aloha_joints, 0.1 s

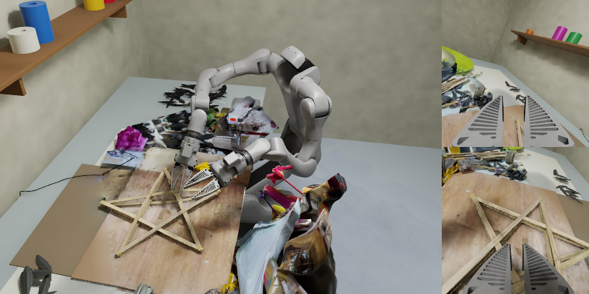R joints 4 -17 -80 -88 71 -56 -13, 625 178 116, 48 46 -75, 84 -48 25, 23. L joints 72 1 -23 -141 -47 54 32, 617 411 291, 95 26 -17, 31 -85 41, 43. Camera 887 1488 1247, -28 -78 -56, -94 34 0
[1.258, 0.025, -0.409, -2.464, -0.820, 0.945, 0.550, 0.36, 0.072, -0.297, -1.401, -1.533, 1.235, -0.976, -0.230, 0.19]

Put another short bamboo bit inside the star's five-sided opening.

[1.258, 0.025, -0.409, -2.464, -0.820, 0.945, 0.550, 0.37, 0.008, -0.457, -1.353, -1.786, 1.356, -1.035, -0.329, 0.21]
